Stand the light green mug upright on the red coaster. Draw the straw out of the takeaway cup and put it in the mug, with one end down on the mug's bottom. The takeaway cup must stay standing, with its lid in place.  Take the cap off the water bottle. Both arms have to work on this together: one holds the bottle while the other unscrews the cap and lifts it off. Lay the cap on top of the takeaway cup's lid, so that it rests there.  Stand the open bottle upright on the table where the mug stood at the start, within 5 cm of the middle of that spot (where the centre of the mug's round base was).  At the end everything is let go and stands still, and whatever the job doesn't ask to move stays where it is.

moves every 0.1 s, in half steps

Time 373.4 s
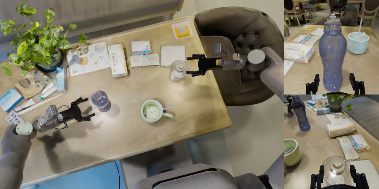C576 R549720337409541509510501599058e638662264 L442730293586527543544500410069e404656213

R503492503 L496492501
R501496503
R501496503
R501496503
R501496503
hold
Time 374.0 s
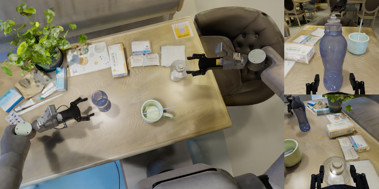C576 R550719337409541509510500599058e638662264 L442730293586527543545500410069e404656213

hold
hold
hold
hold
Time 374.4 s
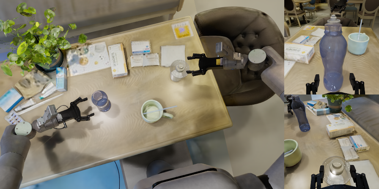C576 R550719337409541509510500599058e638662264 L442730293586527543545500410069e404656213

hold
hold
hold
hold
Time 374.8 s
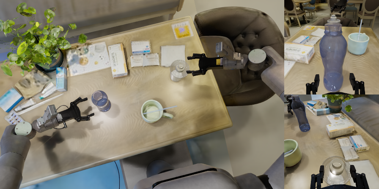C576 R550719337409541509510500599058e638662264 L442730293586527543545500410069e404656213

hold
hold
hold
hold
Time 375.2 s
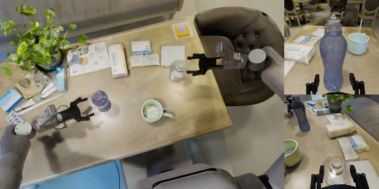C576 R550719337409541509510500599058e638662264 L442730293586527543545500410069e404656213

done
